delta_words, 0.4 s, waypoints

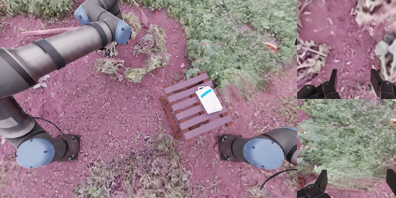R 533 350 289, 0 89 46, 100 1 -2, 88. L -170 645 539, 1 100 0, -99 1 -10, 54. Camera 760, -1 97 26, 100 1 0

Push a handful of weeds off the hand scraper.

L left 2 down 31 away 2 ccw 1 tipleft 1 close 8
